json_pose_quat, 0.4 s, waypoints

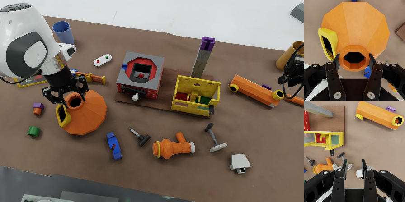R 510 -322 301, 8 25 -96, 2 -97 -25, 31. L 404 332 129, -20 -15 -97, 59 -81 0, 61. Camera 140 4 763, 45 8 -89, 19 -98 1
{"right": {"position": [0.510, -0.322, 0.301], "rotation": [0.128, -0.991, -0.006, -0.039], "gripper": 0.031}, "left": {"position": [0.404, 0.332, 0.129], "rotation": [0.039, 0.944, 0.306, -0.118], "gripper": 0.061}}

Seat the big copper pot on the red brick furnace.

{"right": {"rotation": [0.126, -0.991, -0.007, -0.041]}, "left": {"position": [0.404, 0.332, 0.169], "rotation": [0.037, 0.945, 0.301, -0.121], "gripper": 0.021}}
